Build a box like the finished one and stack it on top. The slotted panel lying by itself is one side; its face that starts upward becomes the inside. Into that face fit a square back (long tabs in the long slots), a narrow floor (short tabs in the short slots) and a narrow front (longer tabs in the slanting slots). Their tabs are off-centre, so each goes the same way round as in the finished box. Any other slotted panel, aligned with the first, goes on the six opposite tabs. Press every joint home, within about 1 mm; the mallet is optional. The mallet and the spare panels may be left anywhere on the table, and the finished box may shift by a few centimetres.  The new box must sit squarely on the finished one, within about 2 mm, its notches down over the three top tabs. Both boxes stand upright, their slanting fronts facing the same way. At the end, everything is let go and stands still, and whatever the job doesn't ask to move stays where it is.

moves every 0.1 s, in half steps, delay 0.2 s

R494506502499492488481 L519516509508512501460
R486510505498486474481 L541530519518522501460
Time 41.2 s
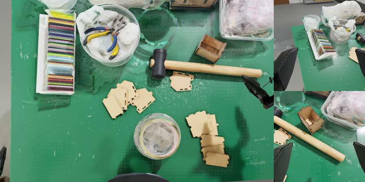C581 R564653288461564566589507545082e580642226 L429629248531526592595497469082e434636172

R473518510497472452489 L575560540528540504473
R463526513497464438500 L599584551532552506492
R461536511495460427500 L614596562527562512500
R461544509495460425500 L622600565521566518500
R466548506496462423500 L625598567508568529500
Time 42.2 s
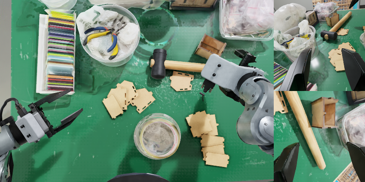C581 R548661292496584553535451580064e575629237 L468653271584521551545527415042e422654201

R484532497491448431500 L548568505484506579500
R482528497489444437500 L539574493484504583500
R484526495484436447500 L515586487483502591500
R480522497481430455500 L501566490493506594500
R480516495477426464500 L488548495502518588500
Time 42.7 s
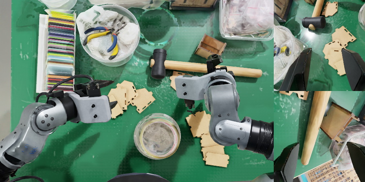C581 R542667291518584551478453586064e568624243 L486661275567565535510540409042e423640228

R476512496474424472500 L484538499502530580500
R475512492467424482500 L478530500501546566500
R471510488461424489500 L480522499496560554500
R467510484454428497500 L478514498493572538500
R463506481452430499500 L480506499490580527500
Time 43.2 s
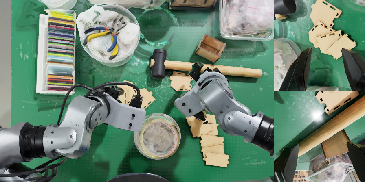C581 R538672288512591540427481566064e569622242 L486671272527594523465532412042e435632244

R460508477448434500500 L480504497487582513500
R462510475446438500500e440502552 L480504497483584507500
R463516483462458501500e447500542 L486512501492556501500e502500502
R469522492480480501500 L495520508502530500500e504494502
R480516499494496502500 L498518504504510500500
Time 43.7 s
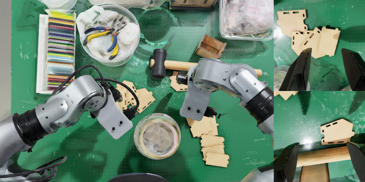C581 R530676283502600505404501527064e562623248 L482675269519598496420514442042e434633243

R486504503 L502508500
R496496504 L502494506506502500500
R496496504 L502490506506502500500
R496496504 L502490506506502500500
R496496504 L502490506506502500500
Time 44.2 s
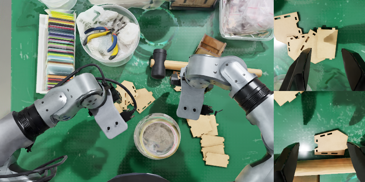C581 R528679282503600499402503521064e558624251 L481679269519598494415513448042e434633244

R496496504 L502490506
R496496502 L502494504
R496498502 L500496502
hold
hold
hold
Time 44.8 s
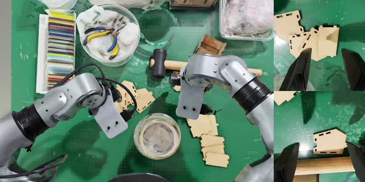C581 R527679283502600499402502521064e558624252 L481678270519598496415514449042e434633244

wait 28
R494514506502500500500 L500516500502500502500
R485528513506502502500 L500532500504498502500
R487534511506502502500 L498538500
R493530508 L498534500
R498522502 L500524500
R500518500 L500520500
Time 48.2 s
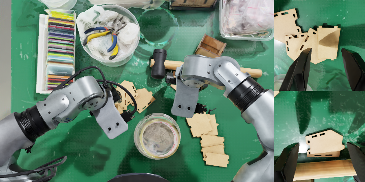C581 R525683284501600502402500522064e557625253 L481682270518598498415515449042e434634243

R500512498 L500514498
R502508498 L500510498e502492500
R502506498498500498495 L500508498500500500495e502490500
R500504498498500498495 L498506496498500500495
R502504498 L501508492
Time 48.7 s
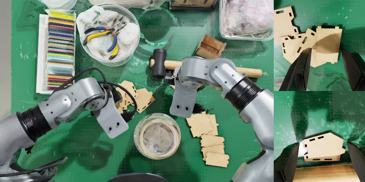C581 R525685285501600503402500522063e556626253 L481684271518598500415515449041e434634244

R502502498 L502504494
L502504496
hold
R500502498500500500480 L500502498500500500479
R500502498500500500480 L500500500500500500479
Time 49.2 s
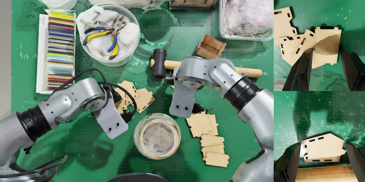C581 R524685285501600503402501522059e556626253 L481685270518598499415515449038e434634244

R500502498500498502485 L498500500500500502485
R500502498500498500485 L498500500500500502485
R500502498500498500485 L500500500500500500485
hold
hold
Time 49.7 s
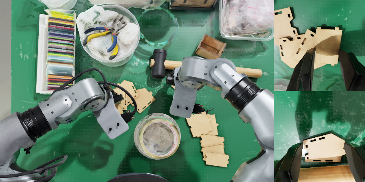C581 R525685285501600503403500522054e556626253 L481685270518598499415515449032e434633244

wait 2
R502498500 L500488500
R504492498 L500474500
R515490493500494500490 L491460509514496507490
R525486490500490500490 L485452519527490514490
R535486489500486500490 L472452532550490526490
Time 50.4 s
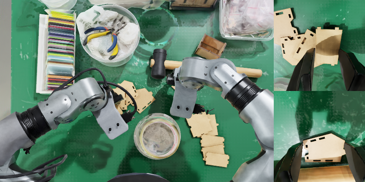C581 R525685284501600503402501521054e557626253 L481683270517598499415514449032e434632243

R539488487500484500490 L463454543568492535490
R543492485500482500490 L467462542573506541490
R543496485502480500490 L477466538571518543490
R535502489502484500490 L494474534565534545490
R525504492502486500490 L504478530559544548490
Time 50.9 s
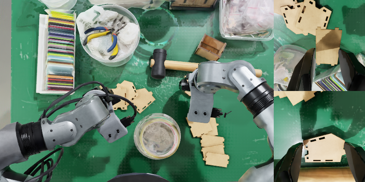C581 R534684281501600502401501512054e562625249 L475674276496593537413515454032e434627241

R512504497502492500490 L510482525549556548490
R506504500 L513484521543562547490e508482501
L513488515531570544490e493480483
L515492509523574544490
L510500503511578539490
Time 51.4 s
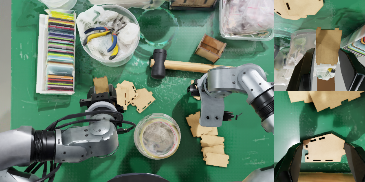C581 R538685279501600502400501505054e565626247 L476669281490569571401494491032e436624242

L510502499505582536490
L503508490492582533490
L501512484481580535490
L492518475467574536490e489496479
L486522471457568537490e504494500
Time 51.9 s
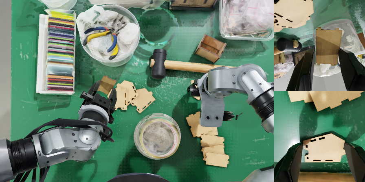C581 R538685279501600502400500505054e565626247 L479668281518566573416471546032e431620234

L476518468449556538490
L468518466445548542490
L456526465443534546490
L444532464444524550490
L438532469450518551490
